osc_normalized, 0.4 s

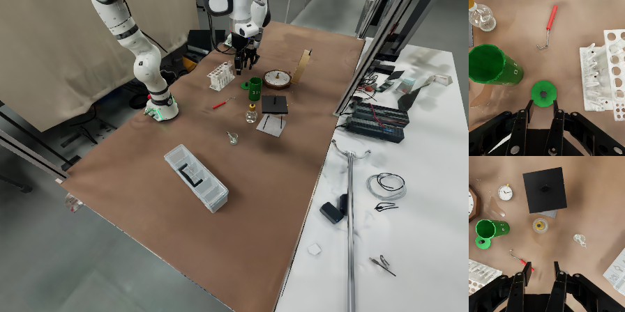R 446 -356 346, 0 0 -100, 31 -95 0, 44. L 321 4 147, -4 -26 -96, -99 14 0, 38. Camera 852 -1125 857, -29 49 -82, 88 48 -2

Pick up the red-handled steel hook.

[0.015, -0.033, -0.031, 0.002, -0.003, 0.016, 0.01, -0.117, -0.589, -0.117, -0.091, 0.021, -0.170, 0.14]
